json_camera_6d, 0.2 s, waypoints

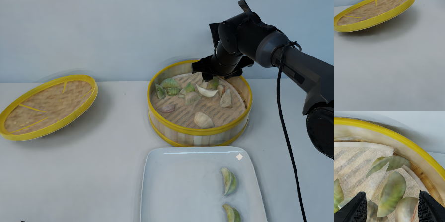R 127 -92 716, -2 24 97, 99 -12 5, 45. L -267 172 403, 4 -41 91, 100 7 -1, 99. Camera 533, -4 -69 -72
{"right": {"position": [0.127, -0.092, 0.716], "rotation": [-0.129, -0.963, 0.237, 0.991, -0.120, 0.051], "gripper": 0.045}, "left": {"position": [-0.267, 0.172, 0.403], "rotation": [0.064, -0.909, -0.413, 0.997, 0.073, -0.007], "gripper": 0.099}}

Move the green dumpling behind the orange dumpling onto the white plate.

{"right": {"position": [0.127, -0.090, 0.716], "rotation": [-0.125, -0.962, 0.241, 0.992, -0.116, 0.052], "gripper": 0.045}, "left": {"position": [-0.267, 0.172, 0.403], "rotation": [0.063, -0.909, -0.413, 0.997, 0.073, -0.007], "gripper": 0.099}}
